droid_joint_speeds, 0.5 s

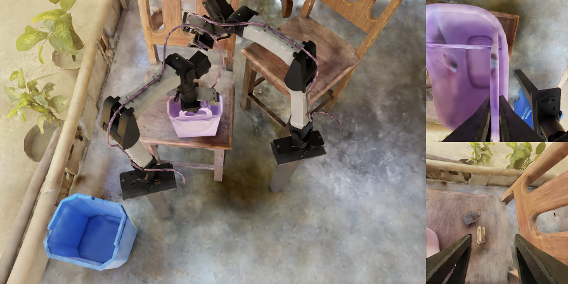R joints 39 107 112 -48 -10 -29, 378 34 315, 45 59 -67, 88 -40 25, 49. L joints -55 85 81 -80 6 44, 144 80 210, -2 -15 -99, -99 16 -1, 7. Camera -469 160 1166, 44 -11 -89, -23 -97 0

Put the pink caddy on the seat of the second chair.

[0.00, -0.01, 0.00, 0.01, 0.00, 0.01, 0.45, 0.00, 0.00, 0.00, 0.00, 0.00, 0.02, 0.53]
